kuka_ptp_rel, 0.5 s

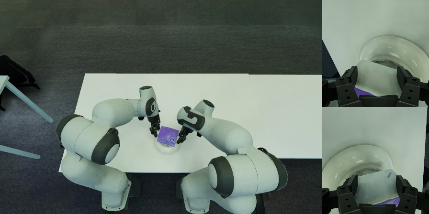R joints 21 -18 -16 -164 26 128 50, 265 -141 105, -31 40 -86, -88 23 42, 56. L joints -14 3 -14 -141 -26 120 -134, 303 1 104, -47 -19 -86, 88 -23 -42, 56. Camera -88 -39 1172, 48 2 -88, 3 -100 0

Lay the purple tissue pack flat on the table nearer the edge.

R: PTP_REL {A1 1.06, A2 0.39, A3 0.98, A4 0.23, A5 1.23, A6 0.26, A7 0.33}
R: GRIP(55.8)
L: PTP_REL {A1 0.49, A2 -1.48, A3 0.50, A4 -1.75, A5 -0.05, A6 0.20, A7 0.52}
L: GRIP(56.2)
